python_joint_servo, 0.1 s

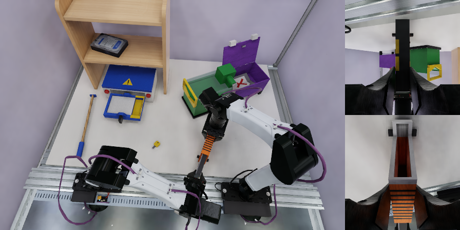R joints 35 87 61 -60 6 53, 201 -153 101, 14 -4 -99, -32 -95 0, 33. L joints -103 115 78 -48 -38 97, 42 -99 84, 59 -20 -78, 32 95 0, 20. Camera -180 0 888, 52 2 -85, 6 -100 2
right.servo_j([0.610, 1.511, 1.069, -1.047, 0.113, 0.928])
right.gripper.move(0.033)
left.servo_j([-1.805, 2.011, 1.359, -0.842, -0.664, 1.696])
left.gripper.move(0.020)

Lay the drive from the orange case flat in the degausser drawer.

right.servo_j([0.611, 1.515, 1.066, -1.049, 0.121, 0.931])
right.gripper.move(0.000)
left.servo_j([-1.873, 2.000, 1.356, -0.893, -0.674, 1.631])
left.gripper.move(0.000)
